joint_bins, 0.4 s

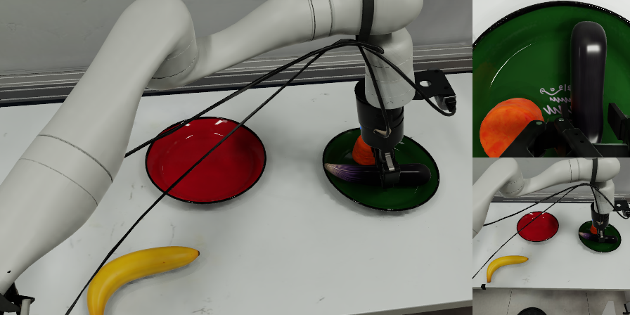R joints 22 91 178 -52 -74 -80 -13, 656 -205 31, 10 -24 -97, -91 -41 1, 47. Camera -24 -166 710, 64 27 -72, 39 -92 0

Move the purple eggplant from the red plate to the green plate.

136 125 131 128 132 120 127 134
